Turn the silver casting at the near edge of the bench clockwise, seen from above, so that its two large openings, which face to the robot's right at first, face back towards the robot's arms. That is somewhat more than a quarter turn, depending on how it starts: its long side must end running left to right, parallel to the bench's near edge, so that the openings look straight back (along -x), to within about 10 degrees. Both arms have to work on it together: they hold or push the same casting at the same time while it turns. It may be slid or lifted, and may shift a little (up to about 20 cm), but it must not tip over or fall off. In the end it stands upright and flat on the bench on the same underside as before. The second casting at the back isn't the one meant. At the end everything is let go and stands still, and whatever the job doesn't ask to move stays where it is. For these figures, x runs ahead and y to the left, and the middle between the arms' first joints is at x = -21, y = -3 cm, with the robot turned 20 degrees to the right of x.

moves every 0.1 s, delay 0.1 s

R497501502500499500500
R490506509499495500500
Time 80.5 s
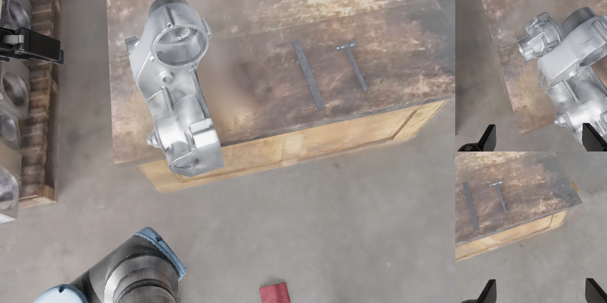C565 R604591307508587548599499485087 L421594335507588547599500487087

R478513518498489501500
R464522530497481502500
R448531541496473503500
R433540549495466504500
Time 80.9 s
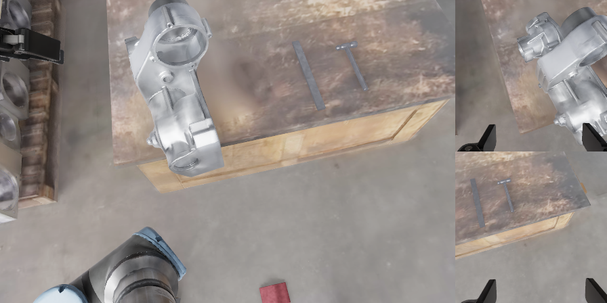C565 R600594311504588547600499493087 L421594335507588547599500487087

R419548555495459505500
R407556557496453506500
R397562556498448508500
R418550541499459506500
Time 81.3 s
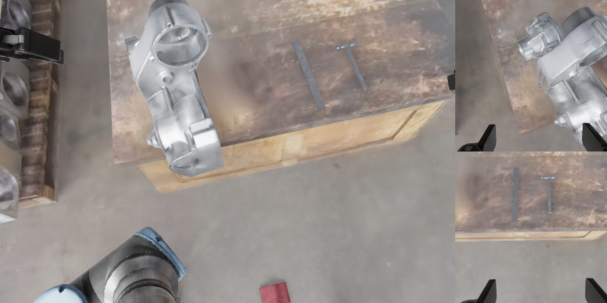C565 R582605324486590542597503525087 L421594335507588547599500487087

R414553537500457508500
R409557532502455509500
R399563528504450511500
R392569523506446514500
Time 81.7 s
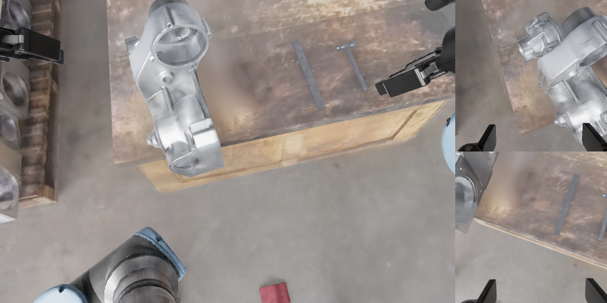C565 R560618334466588532581509558087 L421594335507588547599500487087

R392570515509445516500
R395569506510446518500
R402565498512449519500
R411560490512452519500
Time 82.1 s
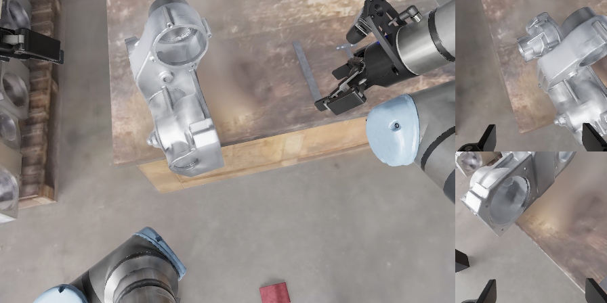C565 R534635339444581517545513588087 L421594335507588547599500487087

R422554485513457519500
R434547482512463518500
R446539482511469517500
R458531483509476514500
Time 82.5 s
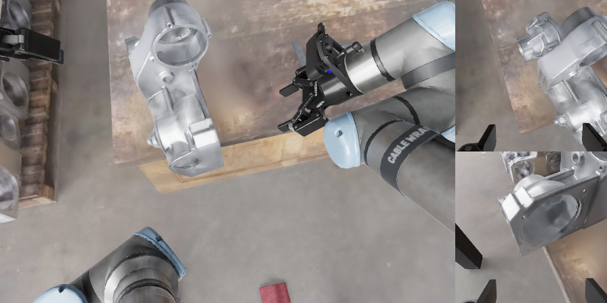C565 R515648337429570501509507599087 L421594335507588547599500487087

R470522487506483510500
R481514491504489507500
R489508494502494504500
R494505497501497502500
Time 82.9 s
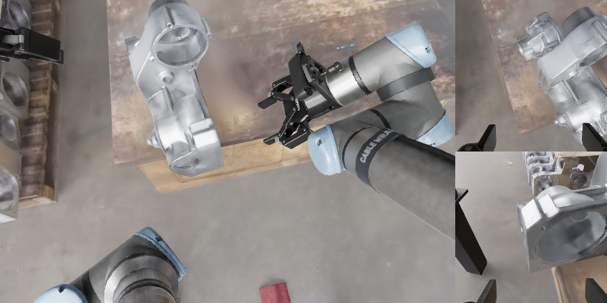C565 R507654333423564493492501600087 L421594335507588547599500487087

R497503498
R499501499
hold
hold
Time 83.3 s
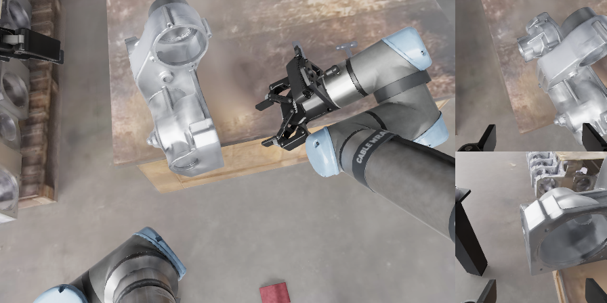C565 R506655333422563492490500599087 L421594335507588547599500487087

L498502504
L491506515
L482514533499502499500
L472526553498503498500
L464540573498504498500
L458556590498505497500
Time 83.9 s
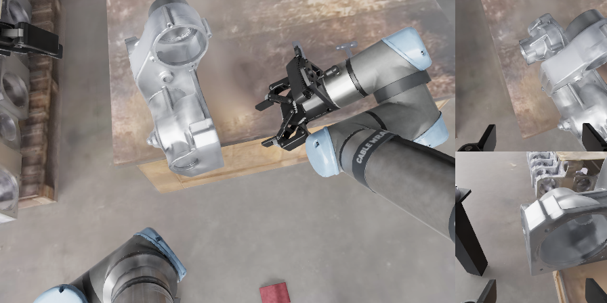C565 R506655333422563492490500599087 L418597342508588547599499485087

L457574602497505497500
L467562581498504497500
L470576584497504497500
L474589585497505497500
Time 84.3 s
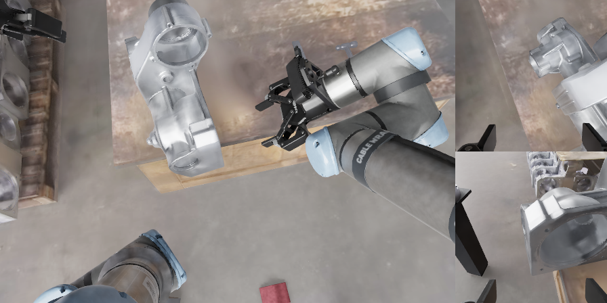C565 R506655333422563492490500599087 L408611363512589544598496482087

L481574567498504498500
L484587569498504498500
L489597567498504498500
L493606565498504497500
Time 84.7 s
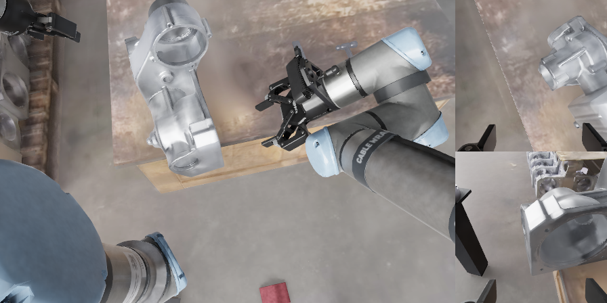C565 R506655333422563492490500599087 L403631381515590542597494478087

L497607559497504497500
L501597548498504498500
L502576535498503498500
L502551522
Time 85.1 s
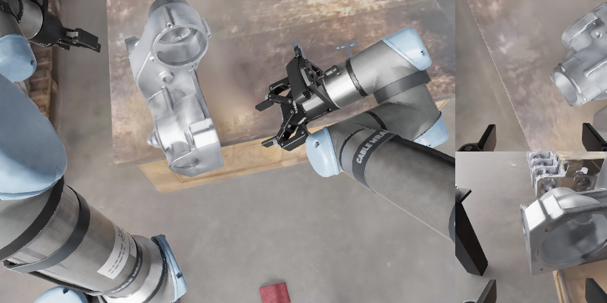C565 R506655333422563492490500599087 L402655396518590539596491475087

L502530513
L501515507
L501507504
L500503502
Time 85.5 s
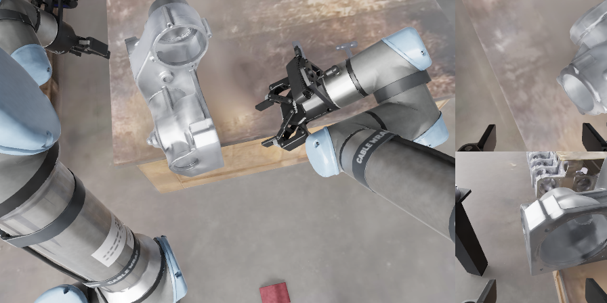C565 R506655333422563492490500599087 L402665399520590538596490474087

hold
hold
hold
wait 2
R497503501500499500460 L503502501500500500460
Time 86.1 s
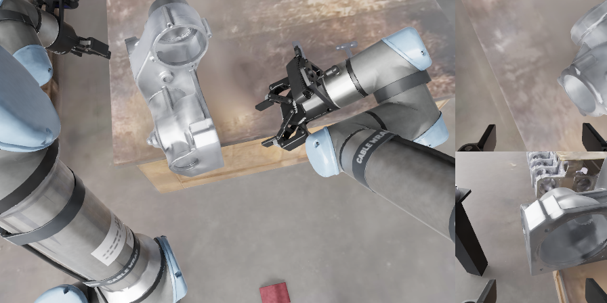C565 R506655333422563492490500599087 L402665400520590538596490474087

R493505501500499500460 L505505503500500500460
R490507502500499500460 L508508505500500500460
R488508502 L509510506
R487509502500500500460 L509511506500500501460
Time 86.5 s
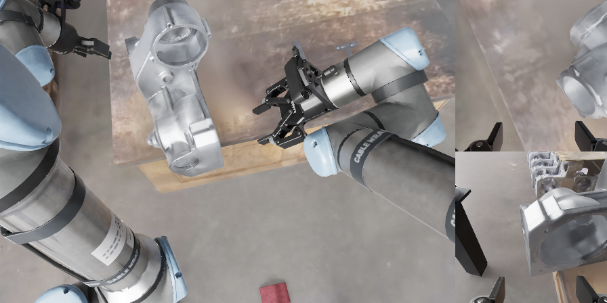C565 R504655333422563492489500599066 L403666401520590539596490474068

R487509502500500500460 L510511506500500501460
R486509501500500500460 L511510506500500501460
R486509501500500500460 L511511506500500500460
R485509501500500500466 L512511506500500500460
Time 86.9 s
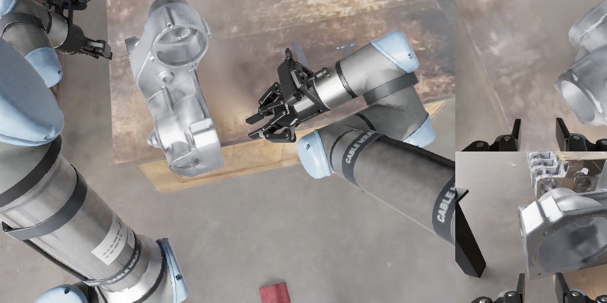C565 R502657334422563492489500599034 L405668402519590539596491474039

R486509501500500500480 L511511505500500500475
R485509501500500500492 L512510505500500500488
R485509501500500500493 L512510505500500500492
R485508500 L513510505
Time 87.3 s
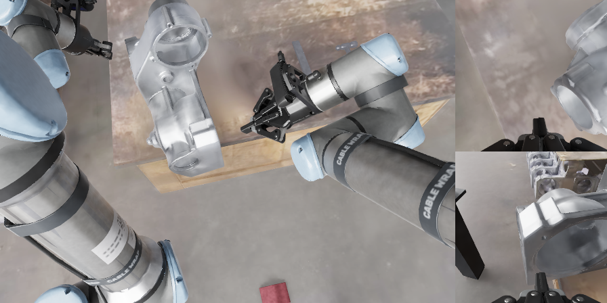C565 R498659334422562492489500599000 L408671404519590539596491474001

R485508500 L513510506
R485508500 L513509506
R485507499 L513508506
R484507499 L513507506
